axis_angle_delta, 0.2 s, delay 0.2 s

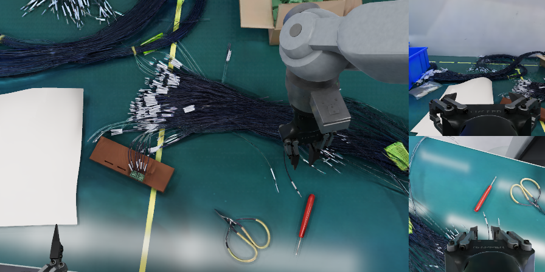R 322 -258 78, -34 -1 -94, -1 100 0, 26. L 300 219 166, 95 -16 -28, -16 -99 -1, 102. Camera 139 -37 970, 29 -6 -95, -21 -98 0

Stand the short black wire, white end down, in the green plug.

right position: 0.1 1.9 -1.9; rotation: -0.03 0.27 0.96 14.2; gripper: 2.3
